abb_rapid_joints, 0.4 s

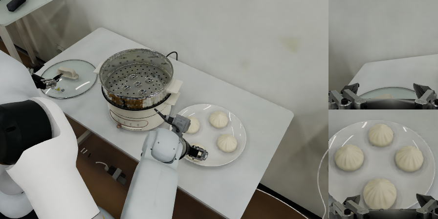R joints -91 35 34 123 69 -40 31, 406 -351 127, 63 -2 -77, 4 -100 6, 90. L joints 108 -75 -33 -119 -5 -3 -20, 366 347 160, 94 27 -22, 22 -95 -23, 90. Camera -96 -581 966, 53 38 -76, 58 -81 0
T_ROB_R: MoveAbsJ [-91.4,34.7,33.6,123.4,69.1,-39.6,31.4], vmax, fine, tool0;
T_ROB_R: g_MoveTo 90.4;
T_ROB_L: MoveAbsJ [107.8,-74.8,-33.4,-119.2,-5.1,-2.8,-20.4], vmax, fine, tool0;
T_ROB_L: g_MoveTo 90.4;

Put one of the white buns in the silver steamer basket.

T_ROB_R: MoveAbsJ [-78.7,25.2,21.8,120.6,87.4,-40.2,41.2], vmax, fine, tool0;
